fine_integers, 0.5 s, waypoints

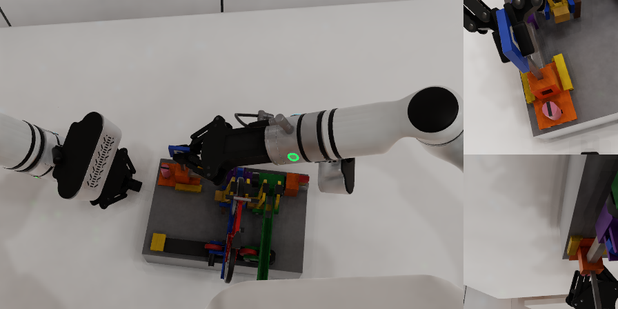R 385 71 130, 20 85 -50, -98 22 -1, 5. L 387 152 35, 8 -47 -88, -86 41 -29, 0. Camera 87 33 753, 42 -4 -91, -10 -100 0
38503,7092,12996,-13735,17103,7879,466,38726,15244,3503,14739,-24855,6773,0

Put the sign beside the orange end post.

38564,7051,12096,-13748,17107,7878,0,38717,15260,3491,14744,-24854,6772,0
